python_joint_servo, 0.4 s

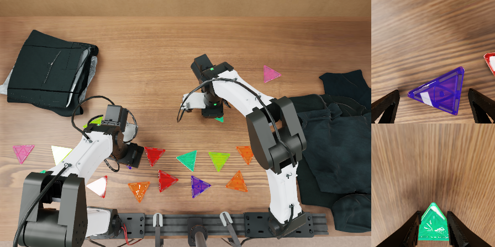R joints 28 128 93 -56 -1 -64, 369 -61 14, -2 0 -100, 100 1 -2, 35. L joints -7 87 39 -41 0 9, 214 224 13, 1 0 -100, -26 -96 0, 86. Camera 26 28 899, 32 0 -95, -1 -100 0
right.servo_j([0.481, 2.226, 1.625, -0.978, -0.019, -1.114])
right.gripper.move(0.035)
left.servo_j([-0.131, 1.525, 0.679, -0.724, -0.006, 0.149])
left.gripper.move(0.086)

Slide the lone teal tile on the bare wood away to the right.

right.servo_j([0.372, 2.153, 1.516, -0.949, -0.002, -1.223])
right.gripper.move(0.034)
left.servo_j([-0.126, 1.524, 0.662, -0.725, -0.001, 0.149])
left.gripper.move(0.085)
